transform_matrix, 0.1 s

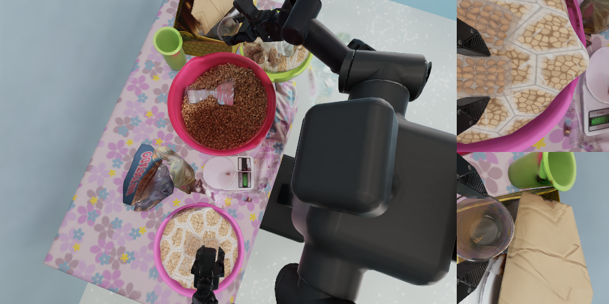R 426 -503 200, 70 -23 -67, -19 -97 13, 79. L 196 328 124, 9 -33 -94, -97 -24 -1, 52. Camera 216 84 1027, 5 -14 -99, -94 -34 0
right matrix: 0.685 -0.193 0.703 0.426 -0.040 -0.973 -0.229 -0.503 0.728 0.129 -0.674 0.200; gripper: 0.079
left matrix: 0.225 -0.971 0.087 0.196 -0.913 -0.241 -0.328 0.328 0.339 -0.006 -0.941 0.124; gripper: 0.052

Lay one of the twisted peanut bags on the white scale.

right matrix: 0.680 -0.198 0.706 0.421 -0.040 -0.971 -0.234 -0.502 0.732 0.131 -0.669 0.216; gripper: 0.062
left matrix: 0.225 -0.970 0.089 0.195 -0.913 -0.242 -0.329 0.328 0.341 -0.007 -0.940 0.128; gripper: 0.042
